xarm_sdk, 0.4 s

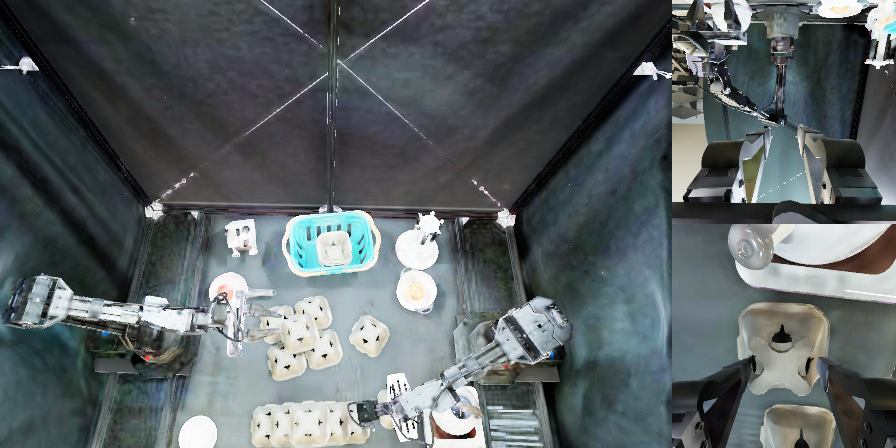R -166 -192 47, 1 -2 -100, -99 -15 -1, 61. L 2 120 259, 1 -100 1, 100 1 -1, 22. Camera -223 -3 1254, 44 -1 -90, 2 -100 2
right.set_servo_cartesian([-165.7, -192.4, 47.3, -179.4, -1.1, -81.4])
right.set_gripper_position(846)
left.set_servo_cartesian([2.0, 119.6, 258.8, -60.9, 89.3, -150.4])
left.set_gripper_position(312)

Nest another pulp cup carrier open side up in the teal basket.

right.set_servo_cartesian([-162.8, -196.8, 46.3, -179.4, -1.2, -81.9])
right.set_gripper_position(296)
left.set_servo_cartesian([1.7, 119.6, 258.7, -74.8, 89.3, -164.3])
left.set_gripper_position(313)
